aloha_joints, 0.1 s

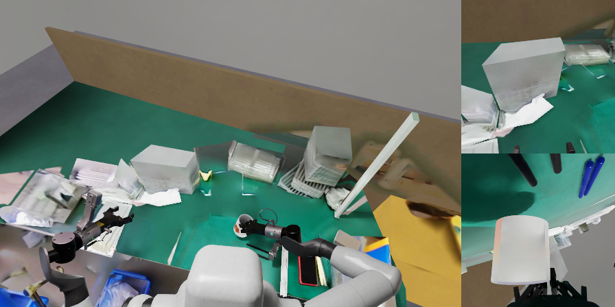R joints 59 63 -96 -107 -99 -6 -13, 392 -58 114, 35 81 -48, -76 54 36, 4. L joints 22 41 -56 -118 -11 59 -72, 358 429 283, 75 -32 -58, -37 -93 3, 71. Camera -59 -8 1217, 62 1 -78, 3 -100 1
[0.388, 0.709, -0.975, -2.064, -0.200, 1.025, -1.250, 1.00, 1.033, 1.094, -1.681, -1.859, -1.730, -0.103, -0.220, 0.06]

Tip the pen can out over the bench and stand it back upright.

[0.388, 0.709, -0.975, -2.064, -0.200, 1.025, -1.250, 1.00, 1.001, 1.108, -1.659, -1.822, -1.588, -0.076, -0.241, 0.00]
